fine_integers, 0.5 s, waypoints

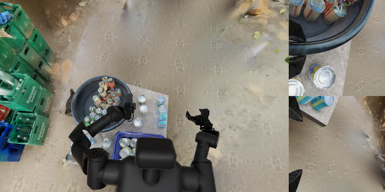R 475 -334 184, 77 22 -60, 26 -96 -1, 95. L 496 172 143, 58 3 -82, 1 -100 -3, 27. Camera 53 41 1378, 39 2 -92, 8 -100 2
47511,-33429,18413,-26799,-3495,-13314,9455,49574,17191,14289,-29640,20,-9438,2724

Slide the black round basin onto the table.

47511,-33429,18413,-26799,-3495,-13314,9460,48979,13386,14299,-29997,202,-9453,977
